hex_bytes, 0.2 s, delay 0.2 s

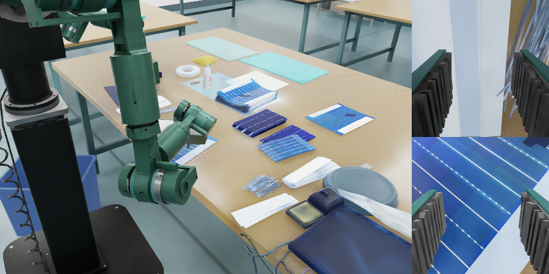R -82 633 1001, -8 75 65, 100 7 4, 44. L -234 622 1342, 4 100 3, 62 0 -78, 34. Camera 681, 0 52 86, 100 0 0

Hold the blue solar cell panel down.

80985D7D172F64B9BA75D747A9880677097D980953
